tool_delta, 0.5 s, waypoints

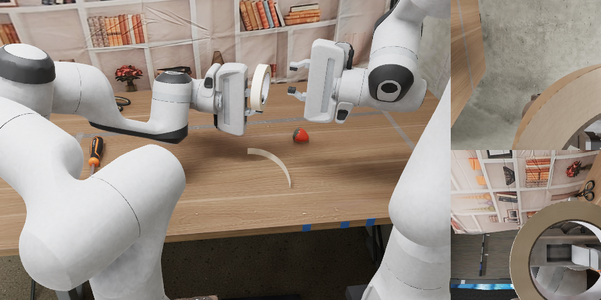R 157 471 925, -95 0 31, 0 100 0, 50. L 81 564 969, 95 0 -32, 0 -100 0, 20. Camera 773, -1 59 81, 100 1 0

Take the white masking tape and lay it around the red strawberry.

R500500500500500500501 L498500499500500500480
